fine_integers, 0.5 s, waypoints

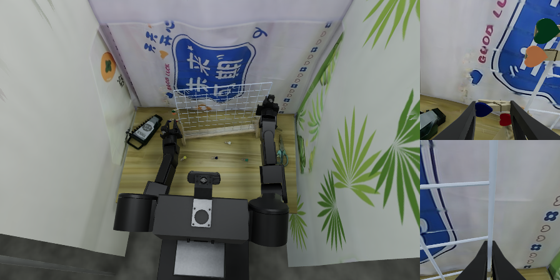R 644 -272 367, 99 -5 -13, -4 -100 1, 4. L 552 213 238, 99 12 5, 11 -96 26, 37. Camera -138 -29 1365, 47 2 -88, 6 -100 1
64359,-27200,36678,23354,-445,20484,427,55231,21253,23814,20596,4029,21992,3658

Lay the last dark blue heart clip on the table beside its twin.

64369,-27434,36766,23406,-466,20337,0,54852,21536,23800,20556,4210,22031,2846
